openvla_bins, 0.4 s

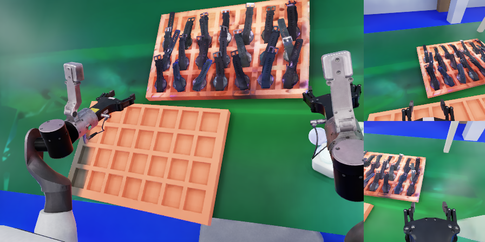R 321 -68 682, 23 -58 79, 93 -12 -36, 71. L -182 -75 945, 47 -48 75, 88 17 -44, 71. Camera 863, -36 -34 -87

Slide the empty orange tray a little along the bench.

128 128 128 128 128 128 255 132 169 128 115 124 124 255
